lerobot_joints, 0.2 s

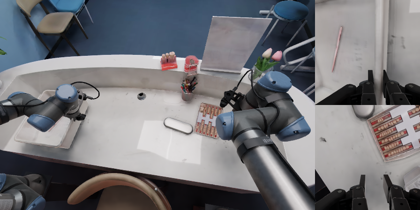R joints -75 -81 -120 -73 102 -42, 388 -453 180, -11 18 -98, 82 -54 -19, 28. L joints -108 -91 -123 -63 115 -19, 372 337 115, 1 44 -90, -2 -90 -44, 13. Camera 89 -236 869, 48 14 -86, 15 -99 -7
{"right_j1.pos": -74.8, "right_j2.pos": -80.5, "right_j3.pos": -120.0, "right_j4.pos": -73.0, "right_j5.pos": 101.9, "right_j6.pos": -42.1, "right_grip.pos": 32, "left_j1.pos": -107.6, "left_j2.pos": -91.3, "left_j3.pos": -123.3, "left_j4.pos": -63.3, "left_j5.pos": 115.3, "left_j6.pos": -18.9, "left_grip.pos": 15}

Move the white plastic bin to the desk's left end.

{"right_j1.pos": -66.8, "right_j2.pos": -77.8, "right_j3.pos": -128.6, "right_j4.pos": -60.9, "right_j5.pos": 94.3, "right_j6.pos": -41.5, "right_grip.pos": 32, "left_j1.pos": -100.2, "left_j2.pos": -87.9, "left_j3.pos": -128.5, "left_j4.pos": -58.2, "left_j5.pos": 115.8, "left_j6.pos": -11.5, "left_grip.pos": 0}
